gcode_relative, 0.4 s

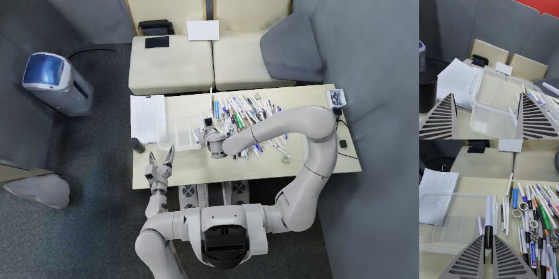R 422 41 234, 47 14 -87, 17 -98 -6, 13. L 354 272 207, 93 3 -37, 15 -94 31, 119. Camera 33 34 1272, 32 -1 -95, -6 -100 -1

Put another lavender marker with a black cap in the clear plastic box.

T1 G91 G1 X4.1 Y33.6 Z-34.9 A-0.8 B9.2 C0.8 S7.2
T2 G91 G1 X0.0 Y0.0 Z0.0 A0.0 B0.0 C0.0 S119.0
